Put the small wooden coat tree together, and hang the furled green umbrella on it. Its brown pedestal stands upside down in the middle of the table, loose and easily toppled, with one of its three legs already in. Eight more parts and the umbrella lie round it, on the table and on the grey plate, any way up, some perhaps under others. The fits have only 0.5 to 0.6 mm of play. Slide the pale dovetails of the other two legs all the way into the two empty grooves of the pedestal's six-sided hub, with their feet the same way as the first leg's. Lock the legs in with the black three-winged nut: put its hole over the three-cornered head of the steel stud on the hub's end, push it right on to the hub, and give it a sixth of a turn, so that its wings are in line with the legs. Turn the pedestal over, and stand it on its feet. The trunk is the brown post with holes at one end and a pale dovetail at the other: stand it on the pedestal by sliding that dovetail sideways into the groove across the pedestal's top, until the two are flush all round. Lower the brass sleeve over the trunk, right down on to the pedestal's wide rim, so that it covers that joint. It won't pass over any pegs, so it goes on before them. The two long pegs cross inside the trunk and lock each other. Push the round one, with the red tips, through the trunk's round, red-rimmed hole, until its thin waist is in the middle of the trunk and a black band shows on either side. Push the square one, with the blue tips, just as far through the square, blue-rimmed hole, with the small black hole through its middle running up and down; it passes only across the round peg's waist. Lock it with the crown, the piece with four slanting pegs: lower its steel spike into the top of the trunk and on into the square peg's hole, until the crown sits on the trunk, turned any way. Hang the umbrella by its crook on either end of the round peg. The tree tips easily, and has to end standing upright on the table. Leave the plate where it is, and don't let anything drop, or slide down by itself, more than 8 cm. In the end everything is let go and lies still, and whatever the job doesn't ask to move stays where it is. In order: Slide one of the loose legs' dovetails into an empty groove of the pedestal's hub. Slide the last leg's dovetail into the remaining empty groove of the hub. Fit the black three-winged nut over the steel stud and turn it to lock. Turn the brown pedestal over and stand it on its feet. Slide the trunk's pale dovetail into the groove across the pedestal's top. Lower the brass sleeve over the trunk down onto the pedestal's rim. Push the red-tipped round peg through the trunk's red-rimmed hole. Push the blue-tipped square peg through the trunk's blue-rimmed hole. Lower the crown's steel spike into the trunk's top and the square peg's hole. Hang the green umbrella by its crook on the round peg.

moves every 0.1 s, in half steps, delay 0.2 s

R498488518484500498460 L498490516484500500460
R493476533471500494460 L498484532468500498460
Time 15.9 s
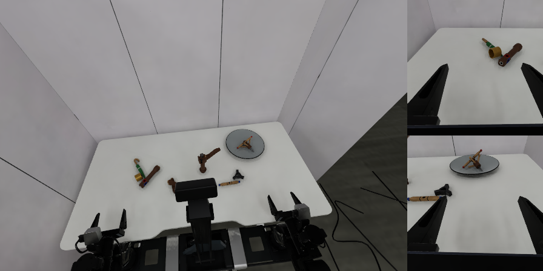C549 R574675322484506599599505515097 L403673305484502599599497516097

R489474555461500493460 L497486552456500496460
R489478565460500495470 L495498564450500495472
R488480571468502500482 L490510561454498496485
R477478569477500505493 L498518556460502497495
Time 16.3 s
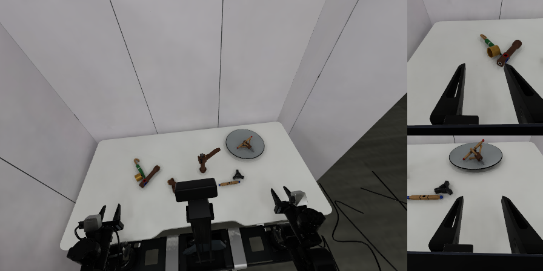C549 R573671330485528595599505514041 L403668312484521596599501516042

R459478565481490508500 L521520553464514499500
R461470561490496513500 L522516545467516504500
R462462557498500518500 L511514536471512506500
R455460552502496518500 L512514532473514506500
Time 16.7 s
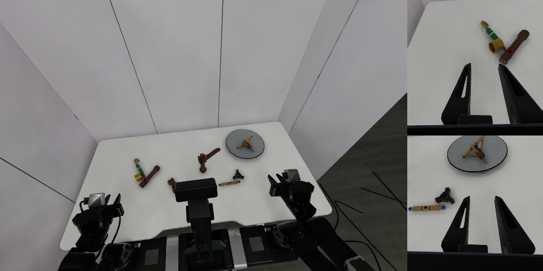C549 R568666343484539591598512512035 L403669322487541590599505512037

R471476534501496510500 L507512521483508504500
R468478530502496512500 L508510517485508504500
R457468535503498521500 L514508516481514508500
R444460543505496523500 L519506521481518508500
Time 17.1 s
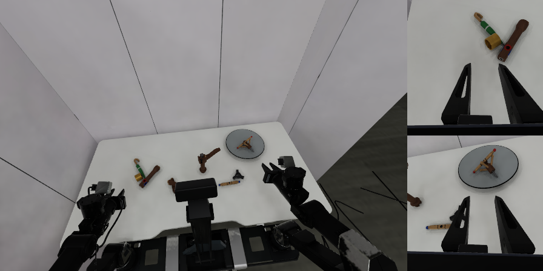C549 R562660351478535591596523514035 L405670326491551586599511504037

R462476529502496512500 L514506516488512502500
R458480525500496514500 L513510512485512504500
R448474529501498520500 L517508512483516506500
R435468536503494523500 L520506519481518506500
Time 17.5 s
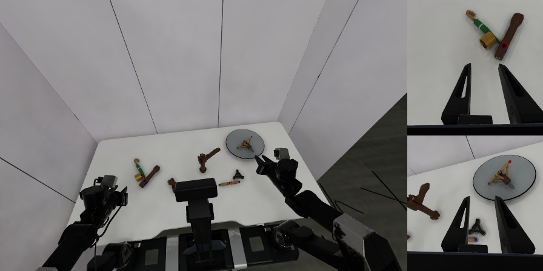C549 R554654357474530592592535515035 L407670329496558581598516493037

R455482522502494514500 L513508512487512504500
R455484520500496514500 L515510512487514504500
R442478523499496520500 L518510513485518506500
R428474527501494524500 L520508517483520506500
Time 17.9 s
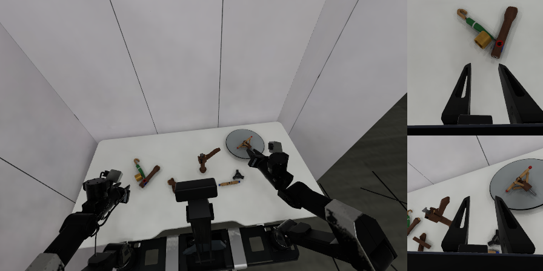C549 R545649362468525591587546517035 L410670332502565576596520481037

R451486516500496514500 L515508510488512502500
R450488511500496514500 L515508510488512502500
R438482514499496522500 L519510511485518504500
R421482516499492524500 L522510515483522506500
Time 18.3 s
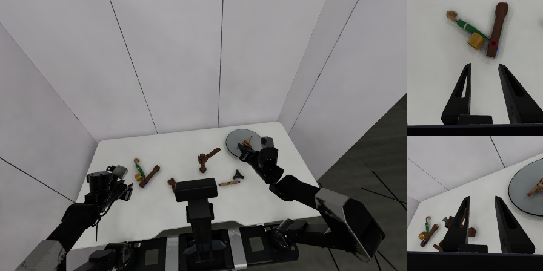C549 R535645366464521591580557519035 L413671334506570571593522470037

R419488513499492524500 L522512515481522506500
R418488507499492524500 L524512517481522504500
R419490505497492524500 L524512517483522504500
R419490501495492524500 L524514515483522504500
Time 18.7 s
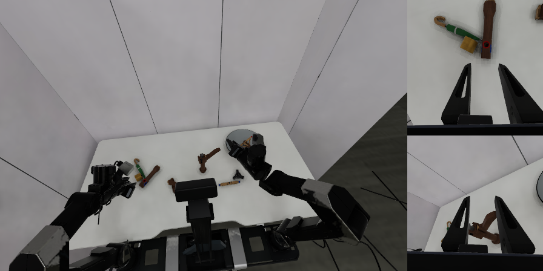C549 R520642368457514589567571521035 L417671337513577562586522454037

R420492497495492524500 L524516513481522504500
R420494493497492524500 L524516513483522504500
R419498489497492524500 L524516513484522502500
R417500485495492524500 L525516511484524502500
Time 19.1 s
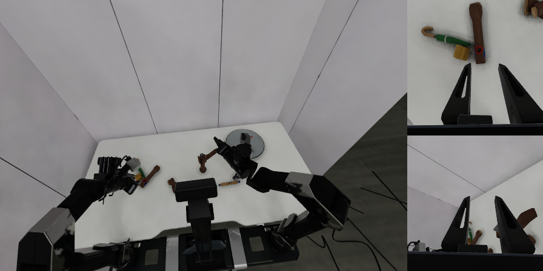C549 R506639368451509587553582521035 L421673340519583552576521439037

R420500483493490521500 L525516511484522502500
R422502479493490521500 L525516511484522502500
R423502475493492523500 L527516510482524500500
R423506473493492523500 L527518510484522500500
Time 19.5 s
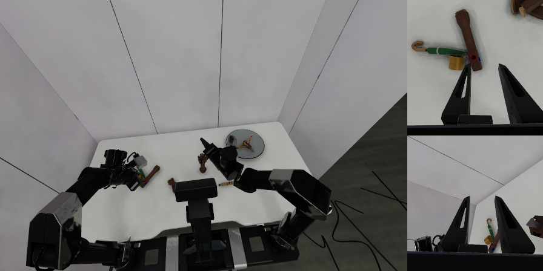C549 R491639366446504584538590520035 L425674342525587542565517426037

R452506483496494514500 L531522512482528500500
R481504493 L535524511480534499500
R496498497 L537526513478534499500
R498496498 L539528513476534497500
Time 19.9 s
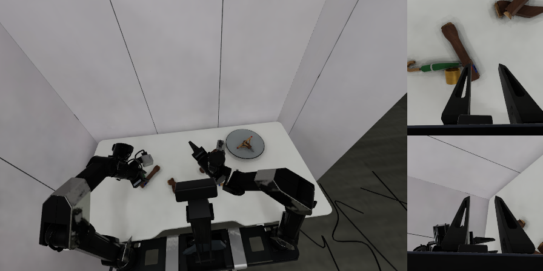C549 R482640363443502582529594518035 L430676344532591527548510413037

R498496500 L541530512476534495500
L539532509478534495500
L539534507478534495500
L540534505477534493500
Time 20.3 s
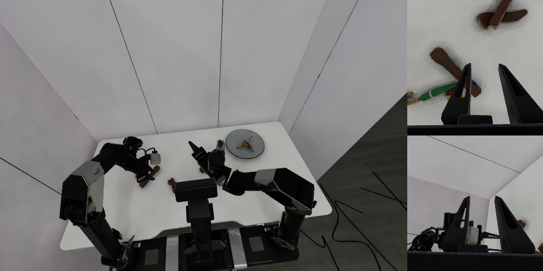C549 R482640363443501582528594518035 L438680347538592508524498403037

L538534503479530491500
L534532503481524493500
L528526500483520494500
L516518500488512496500
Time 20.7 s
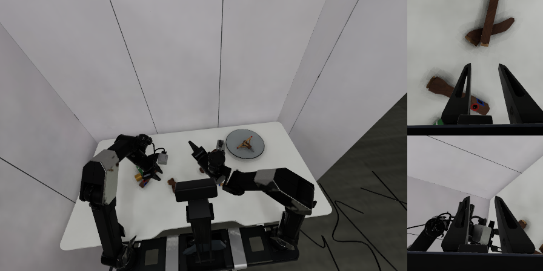C549 R482639363443501582528594518035 L444685347542590489502487401037

L512516500490508497500
L515512496492510497500
L517514496492510497500
L517514496491510495500
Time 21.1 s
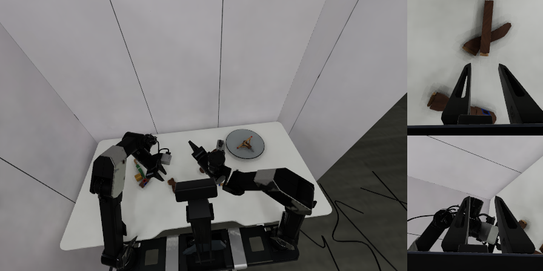C549 R482639363443501582528594518035 L447687348544588481493482402037

L515514496491510495500
L515514496490510497500
L511510495492506497500
L506506497
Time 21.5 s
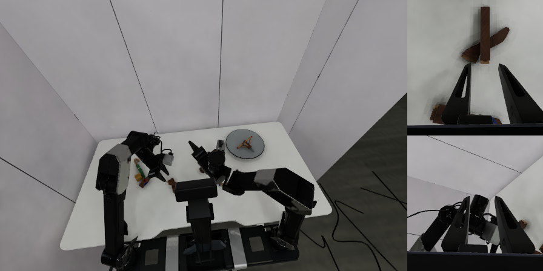C549 R482639363443501582527594518035 L449689348545586475485479403037

L503502496
hold
L503502496
L503502496
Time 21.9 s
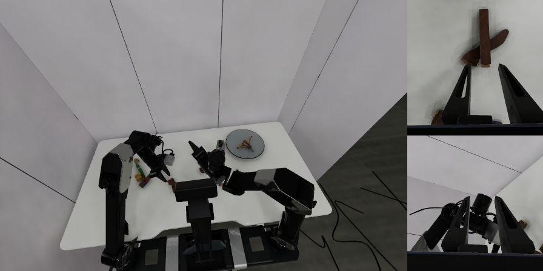C549 R482639363443501582527594518035 L450689348545585473484478404037

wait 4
L506510497
L511518493
L511518491
L509514491502500500500
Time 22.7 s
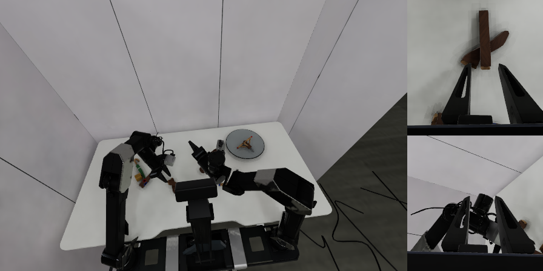C549 R482639363443501582527594518035 L451691347545585472484477404037

L507508495
L505506493
L505506495
L507508493
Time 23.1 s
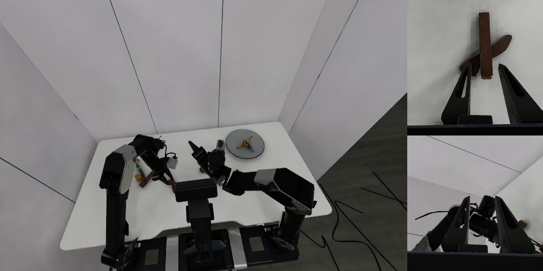C549 R482639363443501582527594518035 L453694346545585473484477404037

L507508495
L504502497
hold
L500496500502498500463
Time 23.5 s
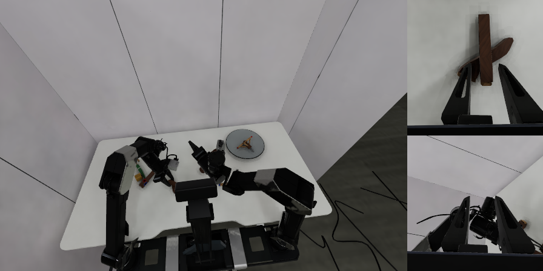C549 R482639363443501582527594518035 L454696345545585472484477404037

L500498500502498500463
L500496500502500500478
L498498500500500500488
L500498500500500500488
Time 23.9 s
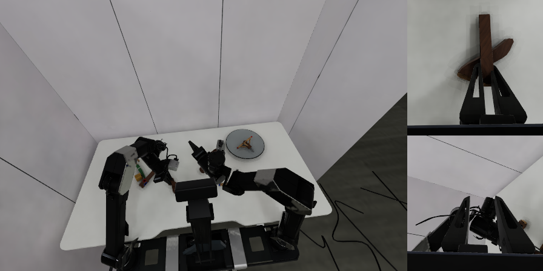C549 R482639363443501582527594518035 L454696345545585473484478404014

L500500500500500500488
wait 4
L501466506502496498490
L503432510504494497490
L516432532513484490490
L524450550521476483490
L525458554521474479490
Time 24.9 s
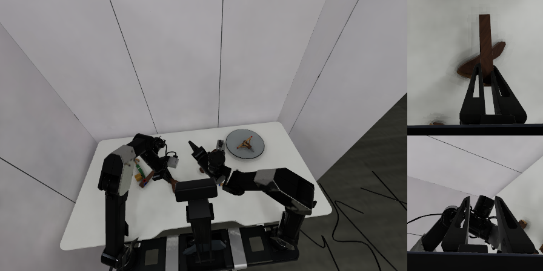C549 R482639363443501582527594518035 L455687347549584477489480403014

L524456550521474477490
L522452545519476476490
L520446543520478474490
L519438541520478472490
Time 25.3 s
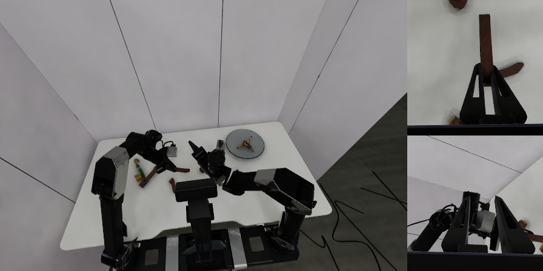C549 R482639363443501582527594518035 L461679358564577499506494400014

L517434537518480472490
L516424530518484470490
L517420526518486468490
L514412518519488466490
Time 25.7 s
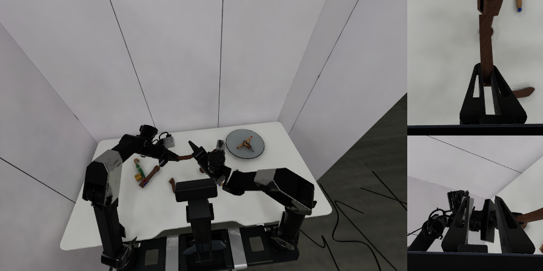C549 R482639363443501582527594518035 L466666366577562517520503402014

L513406512519492466490
L527406492520496468490
L543410478520500470490
L534444474514504484490
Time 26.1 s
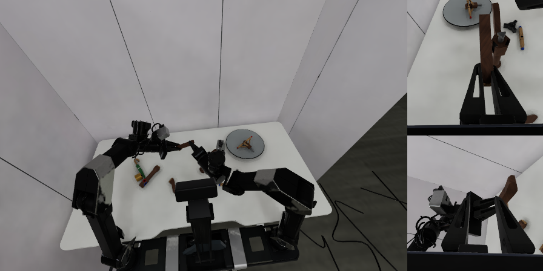C549 R482639363443501582527594518035 L469649369587540530529508405014

L512478483507504495490
L501498496
hold
hold
